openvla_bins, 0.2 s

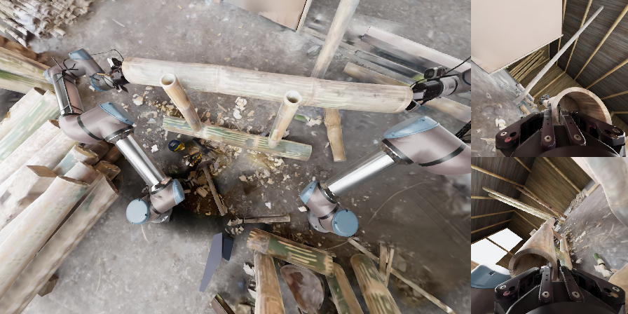R 675 -257 699, -97 18 14, 6 -39 92, 14. L -455 -429 782, 95 -10 -28, -22 40 -89, 15. Camera 969, -2 -25 -97

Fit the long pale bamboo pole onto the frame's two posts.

112 127 101 106 124 131 1 111 126 101 105 126 124 0
